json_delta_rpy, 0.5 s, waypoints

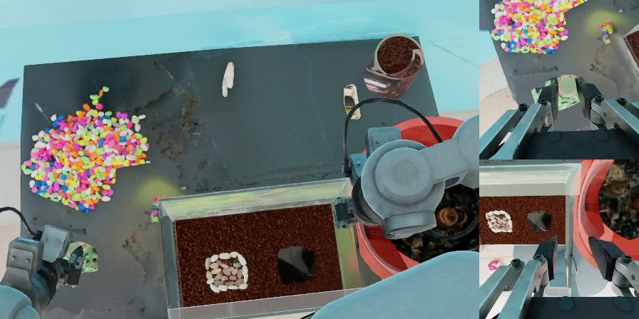R 203 -137 225, -4 1 -100, -26 -97 0, 40. L 349 303 115, 34 -24 -91, -59 -81 -1, 21. Camera 109 97 1338, 22 -9 -97, -37 -93 0

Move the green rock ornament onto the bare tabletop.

{"right": {"position": {"x": 0.1, "y": -0.1, "z": 0.1}, "grip": 0.40}, "left": {"position": {"x": -16.5, "y": 15.6, "z": -26.4}, "rotation": {"roll": -0.6, "pitch": -0.1, "yaw": 1.2}, "grip": 0.00}}
